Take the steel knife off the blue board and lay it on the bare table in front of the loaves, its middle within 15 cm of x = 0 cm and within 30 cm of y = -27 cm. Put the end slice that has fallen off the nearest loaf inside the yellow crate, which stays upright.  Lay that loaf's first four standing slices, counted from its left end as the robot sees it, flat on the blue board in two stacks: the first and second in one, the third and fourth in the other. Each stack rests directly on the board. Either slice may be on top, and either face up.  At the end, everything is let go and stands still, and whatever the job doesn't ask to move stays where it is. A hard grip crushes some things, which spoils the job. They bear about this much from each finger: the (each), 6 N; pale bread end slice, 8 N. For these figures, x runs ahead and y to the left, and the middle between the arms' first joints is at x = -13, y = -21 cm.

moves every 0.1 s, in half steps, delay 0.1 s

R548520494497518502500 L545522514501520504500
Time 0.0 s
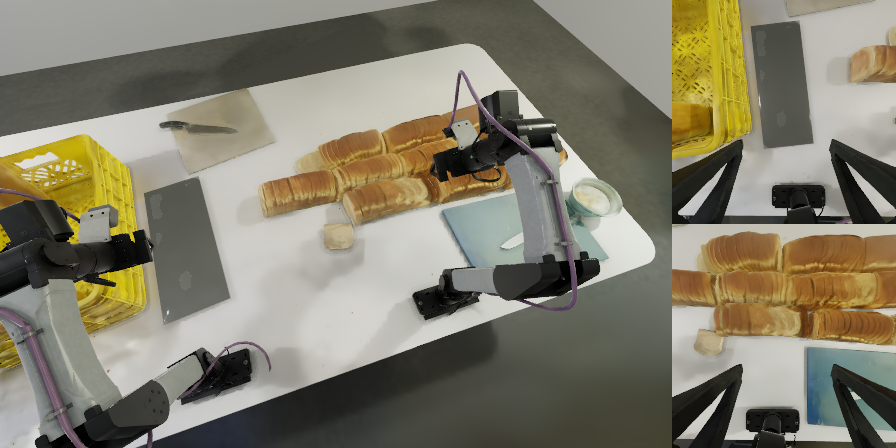C564 R572647365485590542595501532090 L385646304485589544595501530090

R596542491492536503500 L590546528502540509500
R634556486489550506493 L627562537502558513500
R634552486493550508493 L632556544506560515500
R629548489496546508493 L623550551510560517500
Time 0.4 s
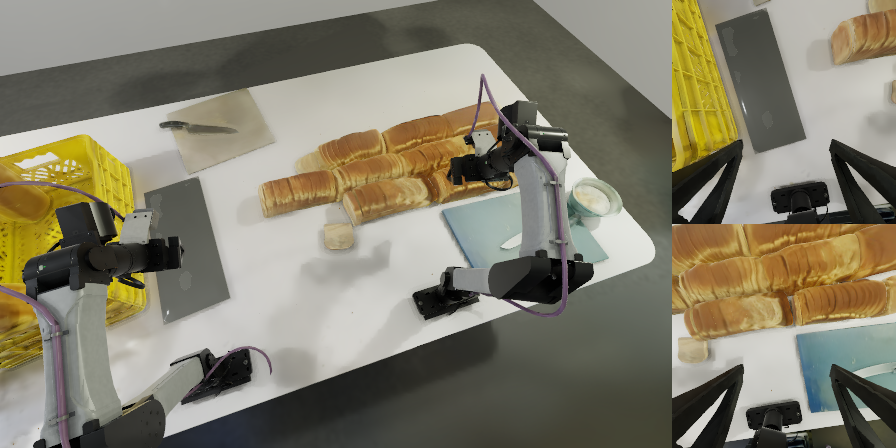C564 R592657362495593537600503504084 L404656307495590544600504503090

R626548491498544507500 L621552555512558519500
R628552495498544507494 L621554555512560519500
R630558498493546508500 L622554557513560518500
R633560498493546508494 L624558560512560516500
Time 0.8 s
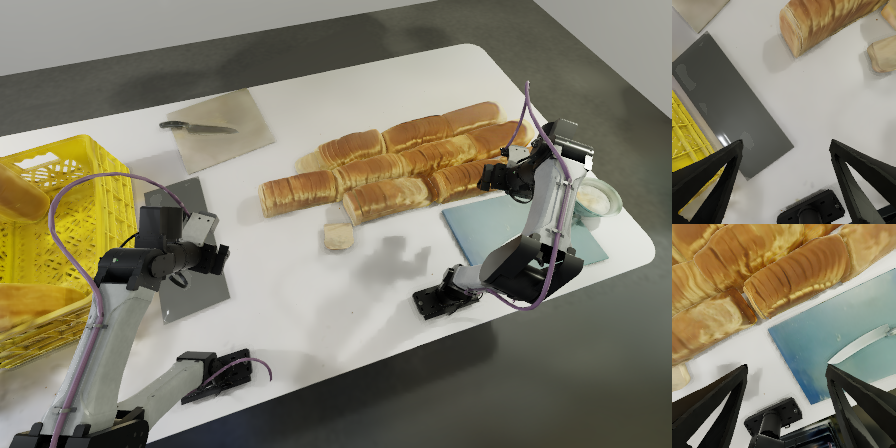C564 R615666359503595532596506474077 L425666313504589545594511469090

R634560500495548506500 L627562560510562517500
R638558498494550505494 L630562561512562516500
R641558495492552503500 L631560559512564516500
R645554494492554503494 L633562558511564514500
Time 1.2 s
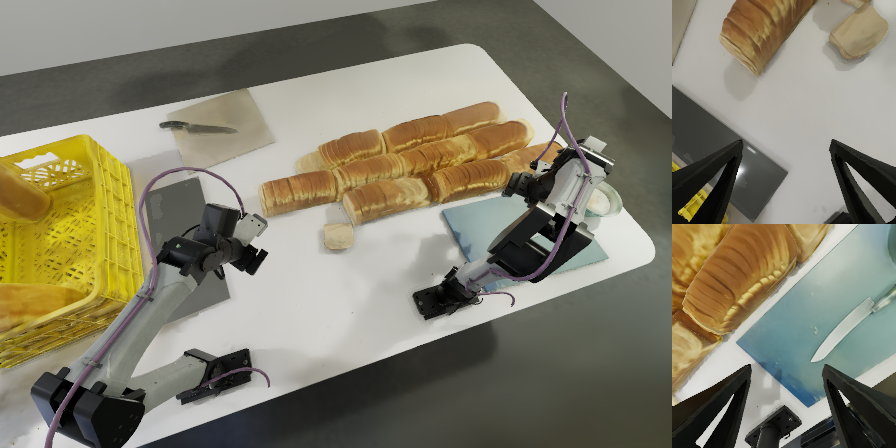C564 R636678356505597523585508448070 L446678321513589543578518440090

R652546497494556499500 L636562556511566514500
R655542497493558498494 L640556558512568513500
R654546496492558499500 L645546562514570509500
R651548492490560500494 L647544560514570509500
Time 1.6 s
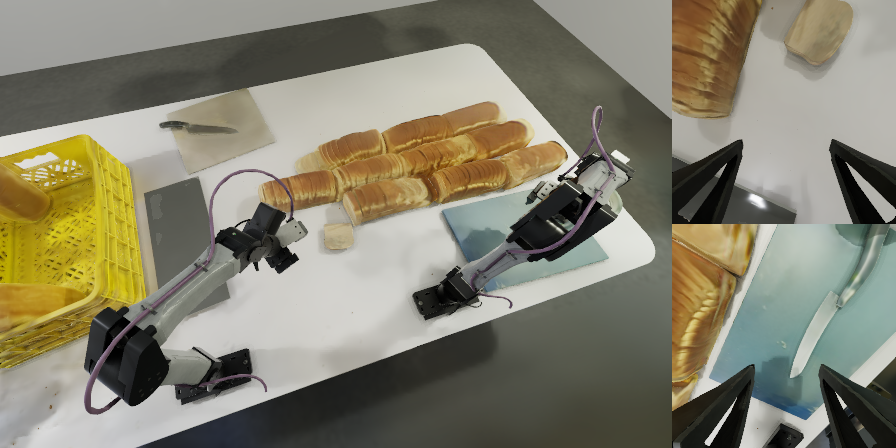C564 R660688355509598516566506426063 L466691327518591537551524418090

R649552486490560503500 L649548556512572509500
R647552483490562503495 L649554549509574508500
R641556478486562505500 L649558544507574510500
R586538478489544506500 L603538525505554506500
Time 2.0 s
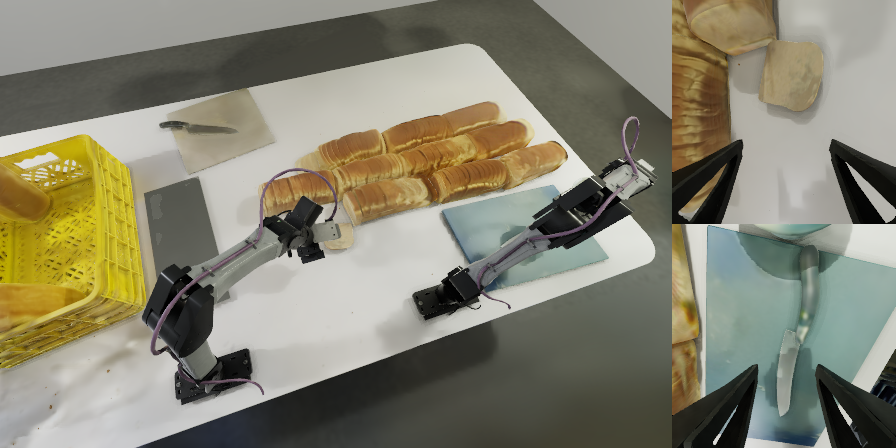C564 R687697354513599509541503409057 L488701337524591533519529406090

R531520482490526507500 L559518509502534503500
R491502484493512508500 L521502495500518500500
R490490493496506505500 L512494496499510498500
R495490496 L511496494498508497500
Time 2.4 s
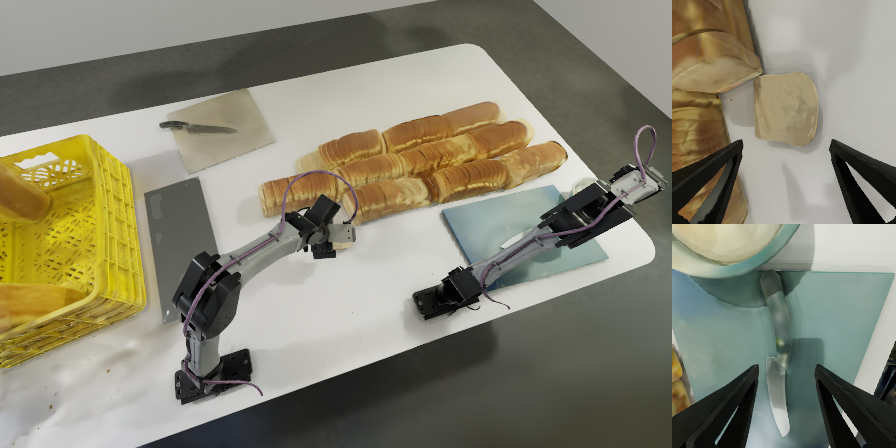C564 R691701352512599504531501405057 L495704338526591532507531405090

R496490498 L511496494498506497500
R496494498 L508498494498506497500
R496500498 L505500496
L502502496
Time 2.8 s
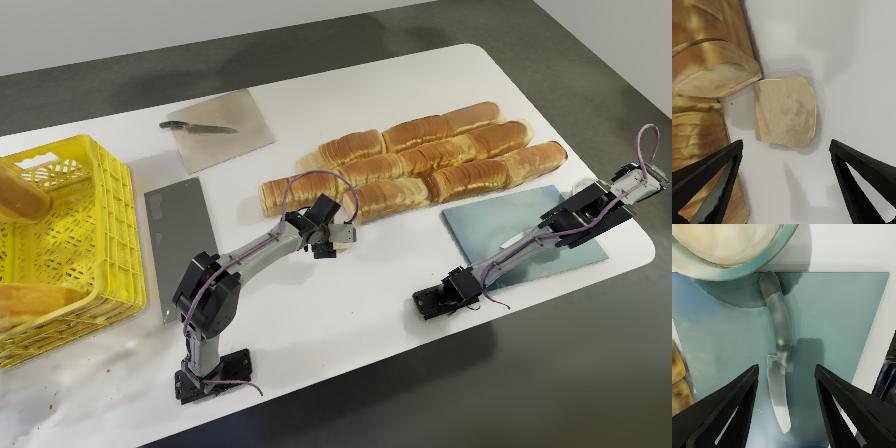C564 R691700352511599504530500405057 L496703338529591531505531405090

hold
hold
hold
hold
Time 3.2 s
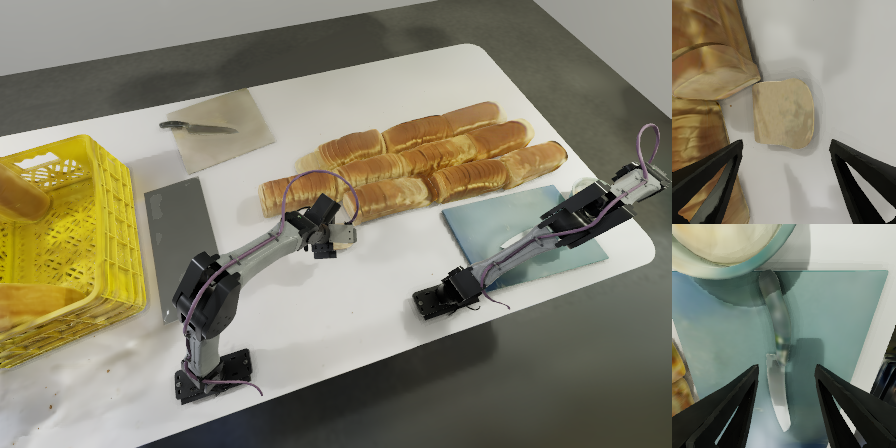C564 R691700352511599504530500405057 L496703338529591530505530405090

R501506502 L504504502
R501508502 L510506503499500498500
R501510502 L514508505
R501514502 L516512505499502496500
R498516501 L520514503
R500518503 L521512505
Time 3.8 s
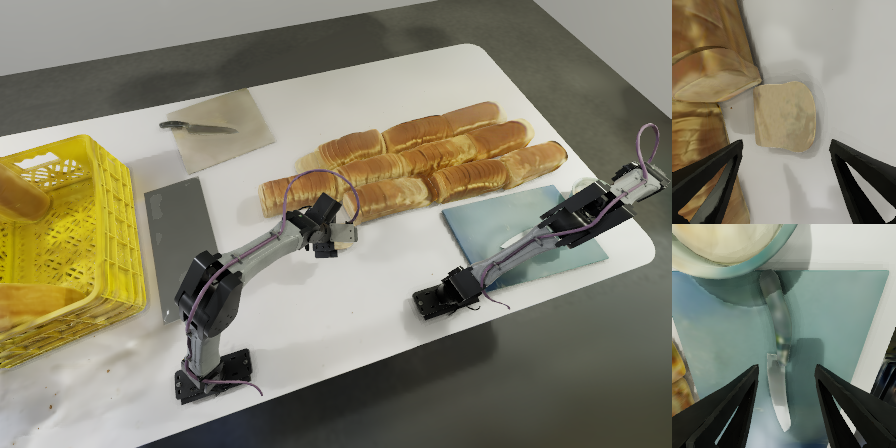C564 R691700352511599504530500405057 L497704338530591529504529405090

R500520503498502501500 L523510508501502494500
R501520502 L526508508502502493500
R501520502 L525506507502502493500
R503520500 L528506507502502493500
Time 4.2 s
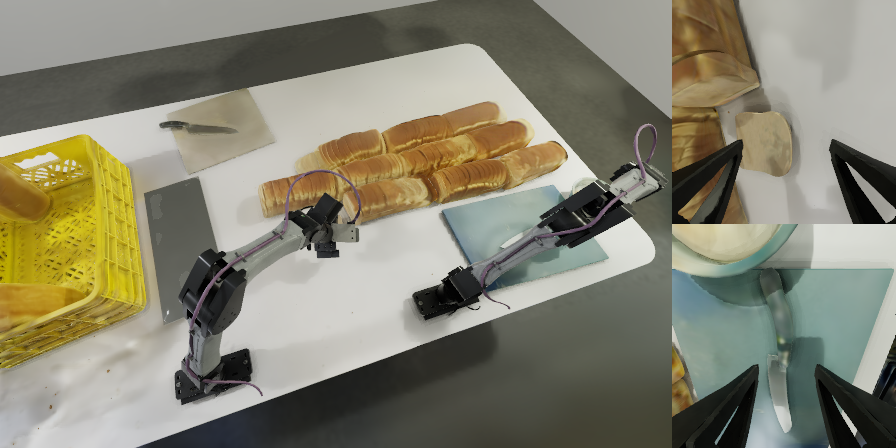C564 R691701352511599503530500404057 L499705339532590529504529404090

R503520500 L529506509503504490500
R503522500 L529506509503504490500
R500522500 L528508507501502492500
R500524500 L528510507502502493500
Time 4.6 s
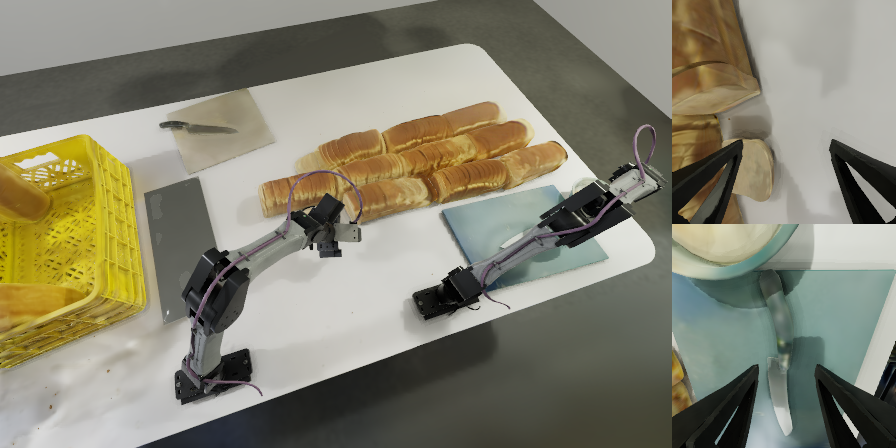C564 R692701353512599503529500404057 L501706340534589529503529404090

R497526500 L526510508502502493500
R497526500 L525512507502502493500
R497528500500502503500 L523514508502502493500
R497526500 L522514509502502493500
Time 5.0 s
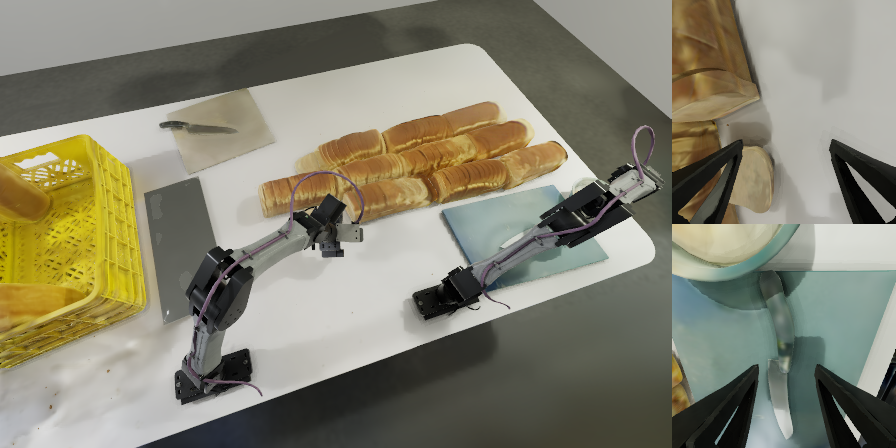C564 R692703353512599504529500404057 L503707340536589528503529404090

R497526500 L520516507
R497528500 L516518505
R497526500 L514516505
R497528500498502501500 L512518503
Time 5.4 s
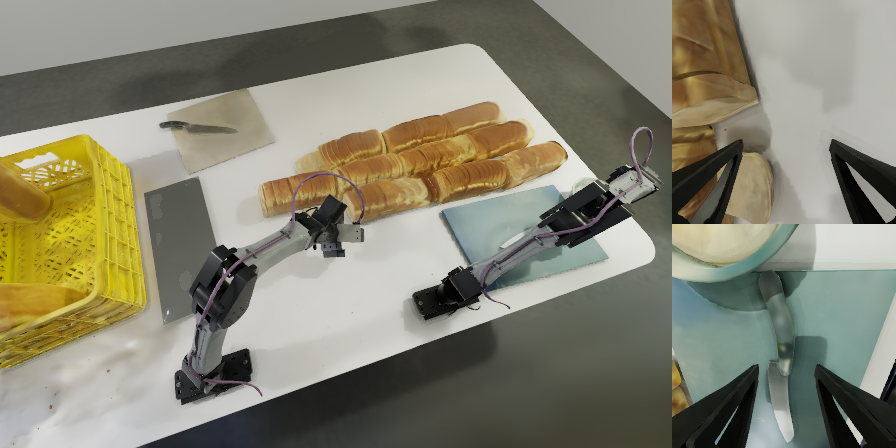C564 R692704353512599504529500404057 L505709341538588529503530405090

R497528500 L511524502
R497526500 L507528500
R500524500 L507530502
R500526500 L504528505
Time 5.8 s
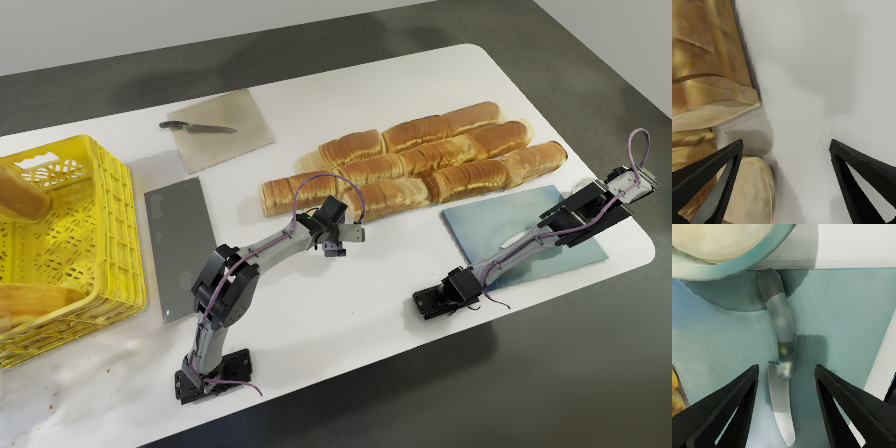C564 R692705353512599503528500404057 L505710342539587529503531405090

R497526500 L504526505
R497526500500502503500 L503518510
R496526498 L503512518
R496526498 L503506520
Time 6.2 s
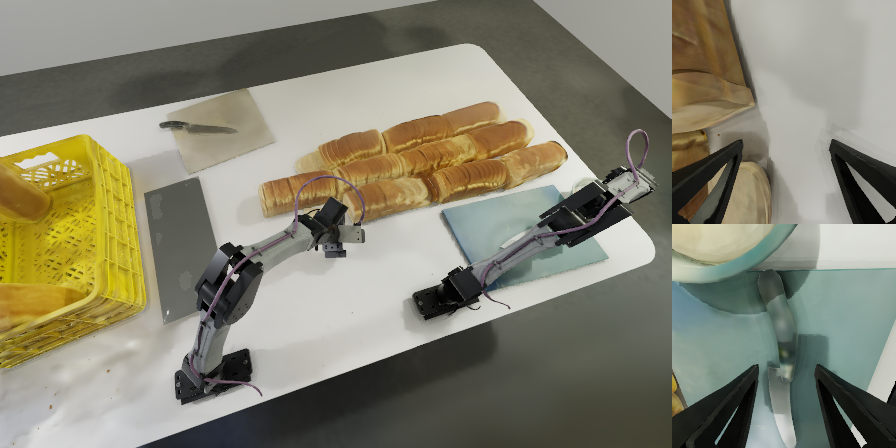C564 R692706354512599503528500404057 L506713342538588528503530405090

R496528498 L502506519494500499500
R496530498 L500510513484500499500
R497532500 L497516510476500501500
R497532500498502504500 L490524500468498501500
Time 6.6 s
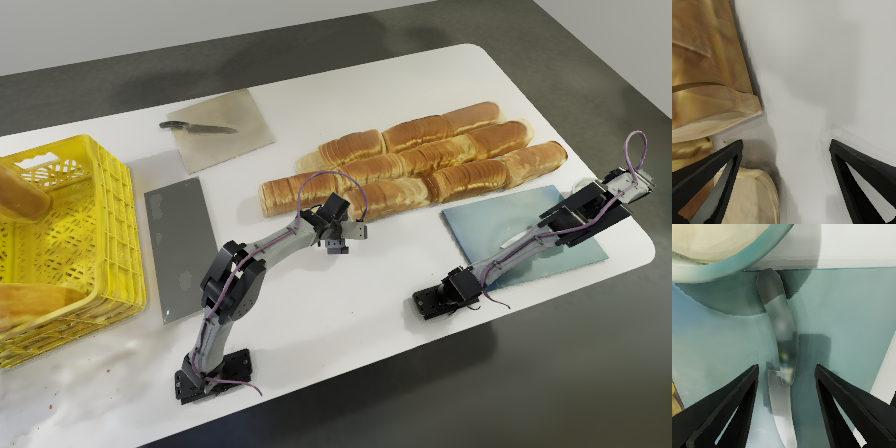C564 R692708354512599503528500404057 L508712346540588526503527404090

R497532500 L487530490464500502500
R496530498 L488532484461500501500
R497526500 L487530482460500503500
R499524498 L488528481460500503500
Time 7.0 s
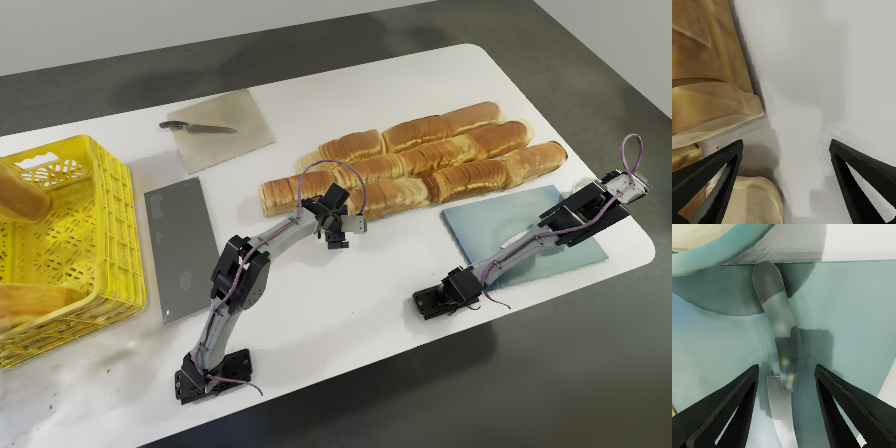C564 R692710354511599503527500404057 L508714347541590515502515401090

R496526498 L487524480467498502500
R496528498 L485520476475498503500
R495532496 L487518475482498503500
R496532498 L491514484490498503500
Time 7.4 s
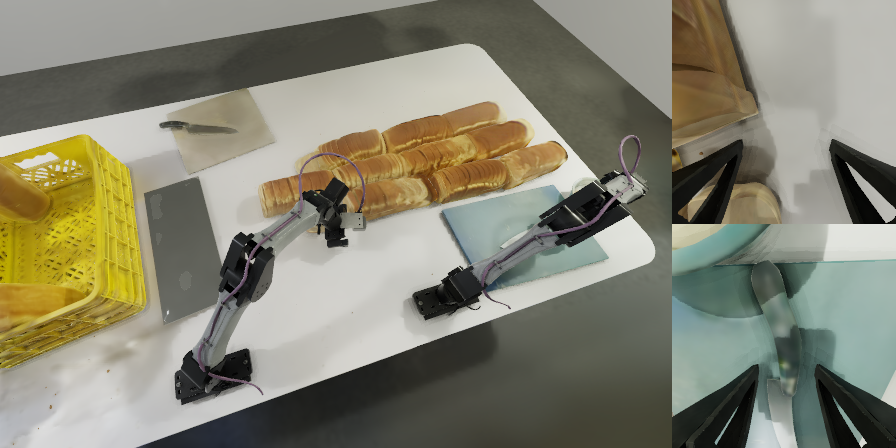C564 R693712354512599503527500404057 L507715346540591504502503400090

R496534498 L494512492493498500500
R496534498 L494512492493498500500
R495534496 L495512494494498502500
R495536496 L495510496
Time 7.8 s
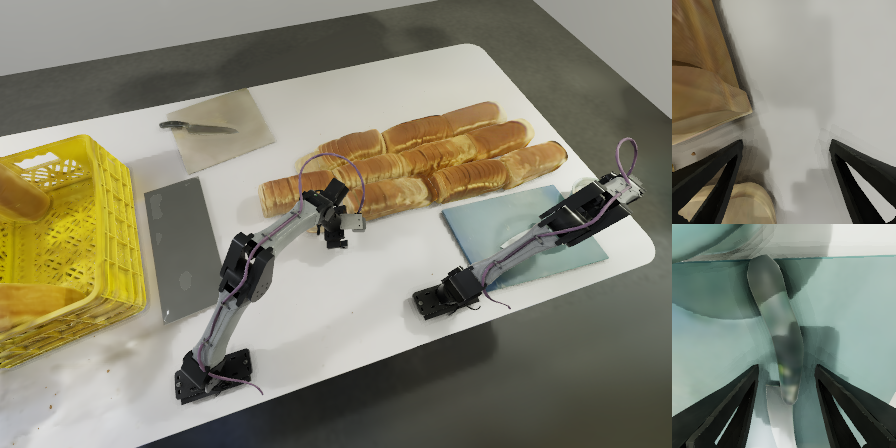C564 R693714354512599503527500404057 L507716345540592501502501400090

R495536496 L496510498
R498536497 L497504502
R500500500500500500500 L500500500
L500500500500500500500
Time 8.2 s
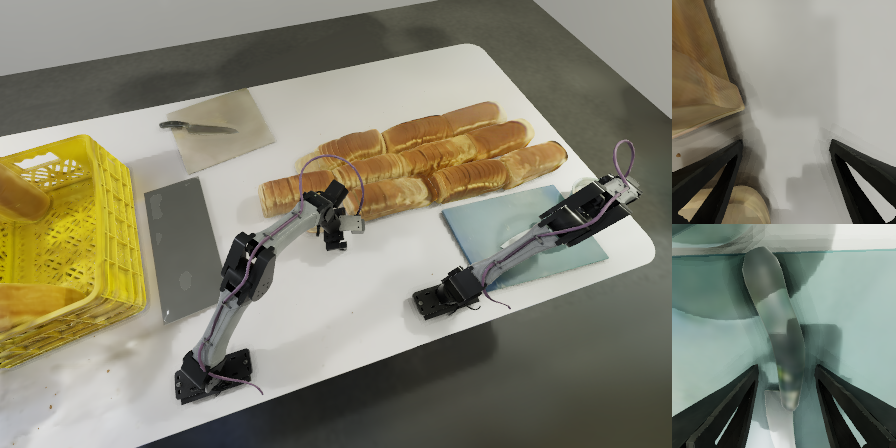C564 R692715354511599503527500404057 L506718344539592500503498400090

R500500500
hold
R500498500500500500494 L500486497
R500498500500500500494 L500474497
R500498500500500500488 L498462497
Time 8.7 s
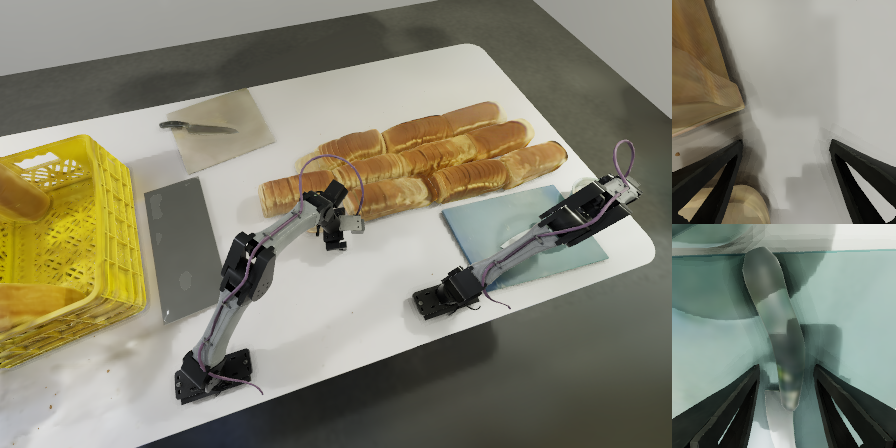C564 R692715354512599503527500404051 L506718344538592499503497400090

R501498502500500500488 L496450501504500499500
R501498502500500500488 L485446504510500503500
R500500500500500500488 L476436511514498505500
R499502498500500500488 L463426520520498507500
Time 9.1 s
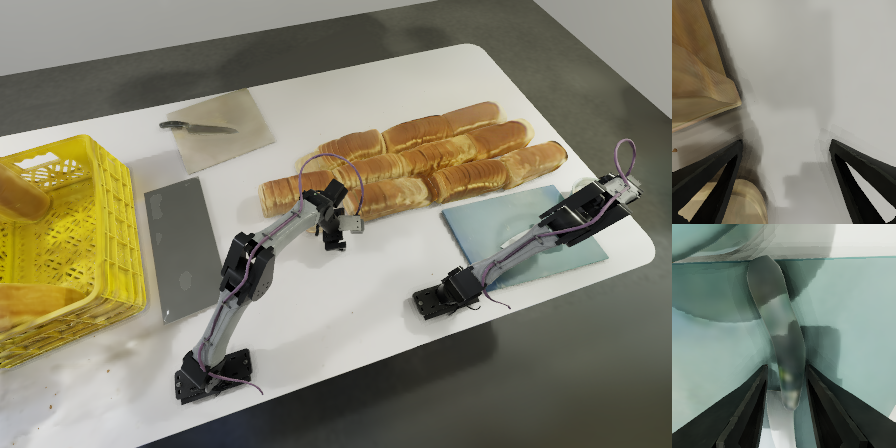C564 R693715354512599503527500404035 L505717343537593498503496400090

R498502497500500500488 L450422527526496511500
R487496492498500501488 L435428533532496516500
R476490485498500501494 L426436538536496518500
R462482479500500503494 L424442542540498520500
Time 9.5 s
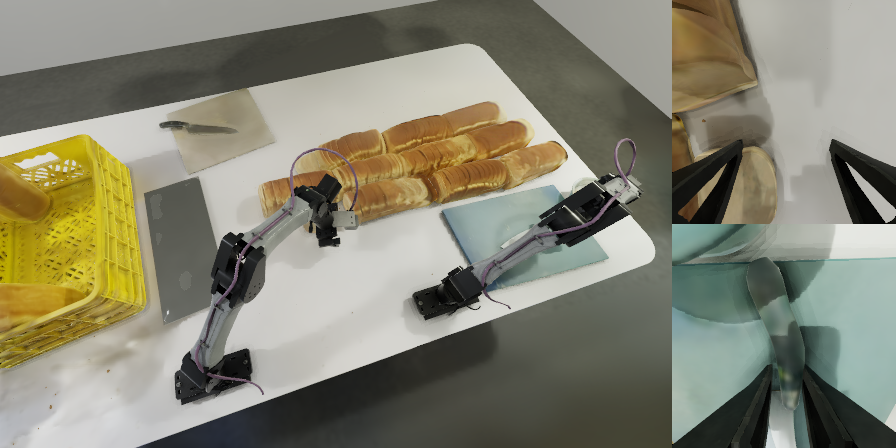C564 R693715354513599504527500404028 L496711346531595506507503400090

R453472473500500503494 L424442549543498521500
R448460474500500500504 L428440554545498521500
R449448478 L426438555545498521500
R452434483 L448444544538500517500
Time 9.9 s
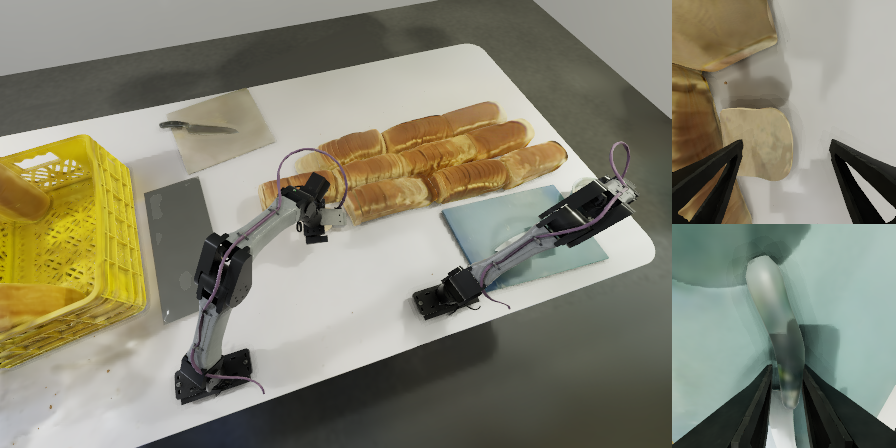C564 R686714350509600501527499404029 L486709349523596517509515402090

R458422487504500492500 L471448534530500510500
R472434493504500492500 L489454526524502505500
R484452495504502495500 L495460516518502504500
R494472495 L495460514517504502500
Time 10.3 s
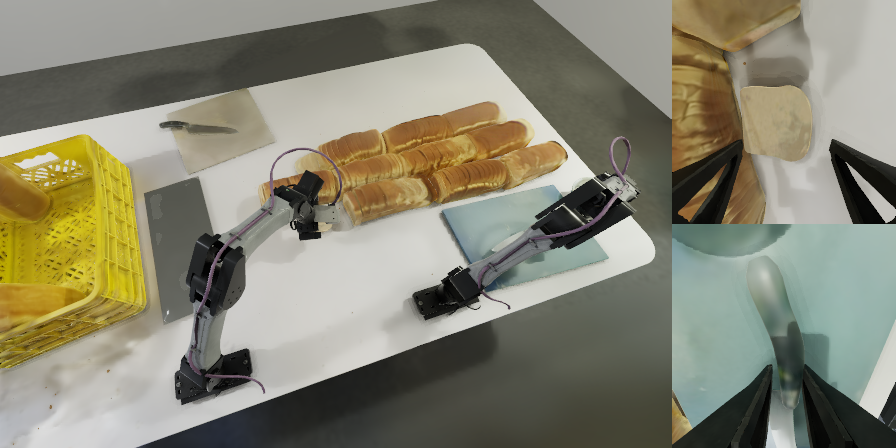C564 R680707349511599502528499404029 L481707353518595524509523403090

R494480495 L497458512517504502500
R494480495 L497462510513502500500
R496480495 L500472507510502500500
R496480495 L501490504
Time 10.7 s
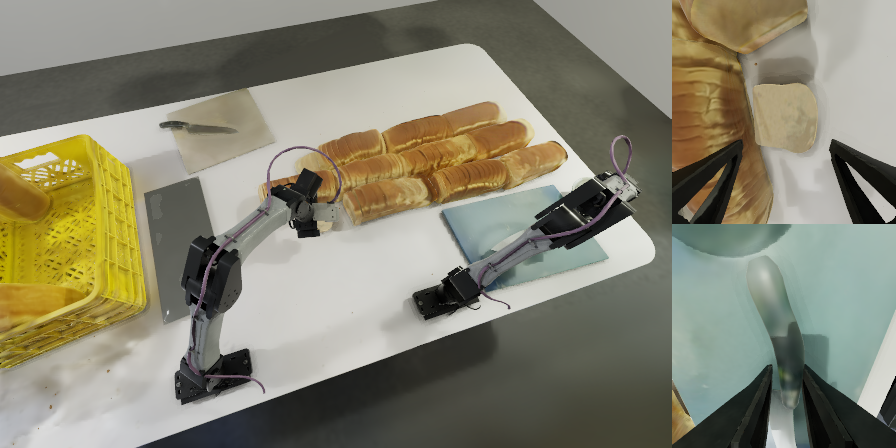C564 R679706349510599502527499404029 L481702355517594530508529405090

R499480498 L500504500
R502486499 L499510496
R502496499 L499510496
R499504498 L502508496
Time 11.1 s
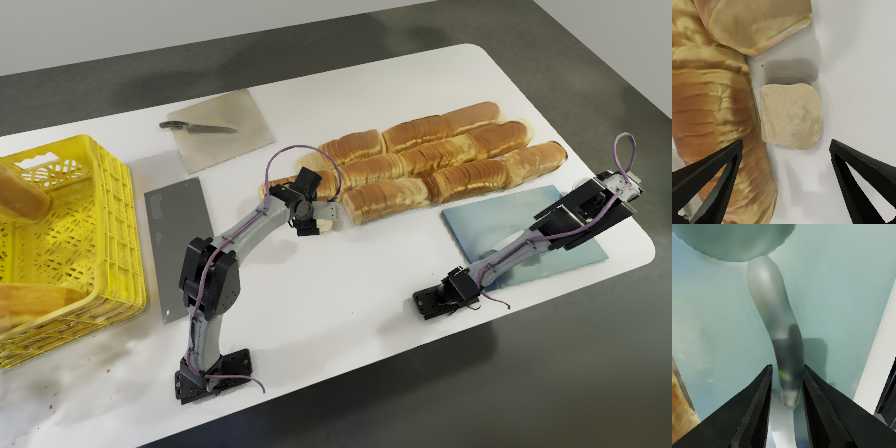C564 R679703349512599503527500404029 L480701355517593532507531405090

R500504500 L502504499
R500504500 L502504499
L502504499
L502504499
L502504499
L502504499
L502504499
L502504499
L502504499
L502504499
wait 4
R449498495500512500500 L508508501
R398496491500524500500 L514512502498504497500
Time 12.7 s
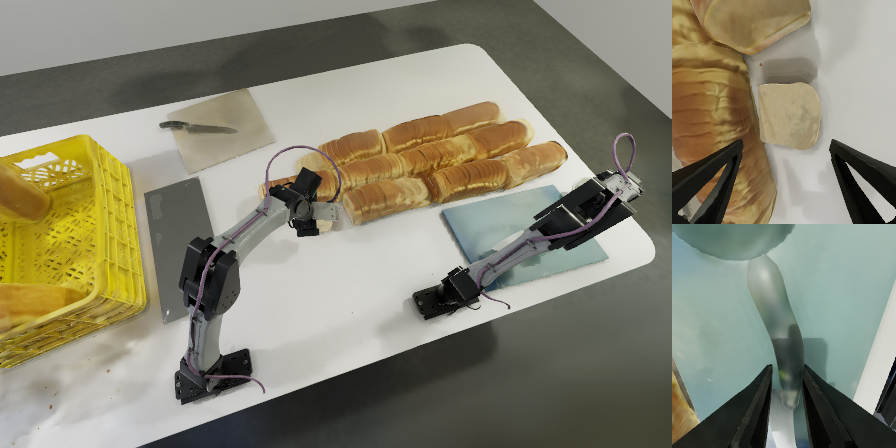C564 R678704348512599503526500403029 L480701355517593531507531405090

R356490487500532500500 L520518503499506496500
R352474495504536492500 L525520507500506493500
R364474498506540488500 L528518507500508493500
R367486492503542488500 L529520506500508493500
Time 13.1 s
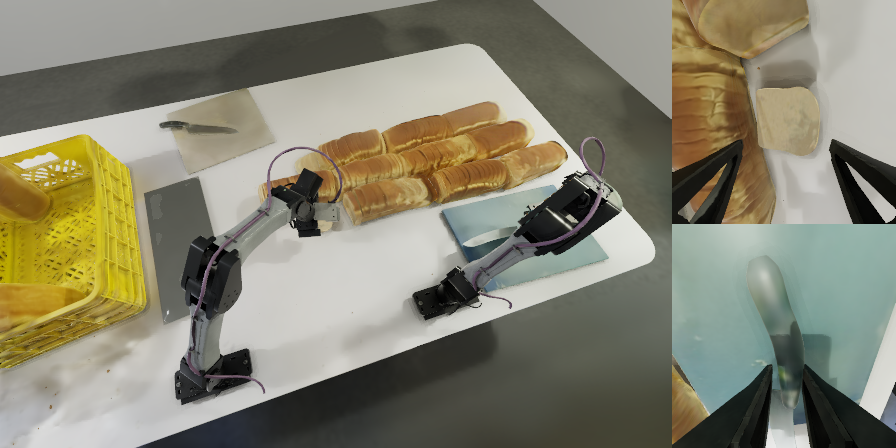C564 R651703345508600499513498401028 L482704355520593531507530405090

R366498490503538490500 L528520507500508493500
R363502487501534492500 L529518509502508493500
R362502485502530493500 L524516509502508493500
R361502484502528493500 L524516509502508493500
